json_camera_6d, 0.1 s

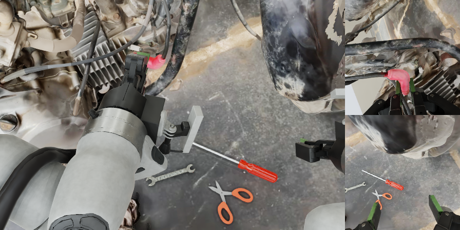R 308 53 825, -4 -11 99, 99 -10 3, 88. L -53 -91 710, 15 -67 73, -14 72 68, 17. Camera 1183, 0 -36 -93
{"right": {"position": [0.308, 0.053, 0.825], "rotation": [-0.096, -0.989, -0.117, 0.995, -0.100, 0.029], "gripper": 0.088}, "left": {"position": [-0.053, -0.091, 0.710], "rotation": [0.979, 0.204, -0.015, -0.140, 0.718, 0.682], "gripper": 0.017}}

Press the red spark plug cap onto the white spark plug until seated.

{"right": {"position": [0.308, 0.053, 0.825], "rotation": [-0.096, -0.989, -0.117, 0.995, -0.100, 0.029], "gripper": 0.088}, "left": {"position": [-0.046, -0.091, 0.736], "rotation": [0.980, 0.165, -0.112, -0.021, 0.643, 0.766], "gripper": 0.000}}
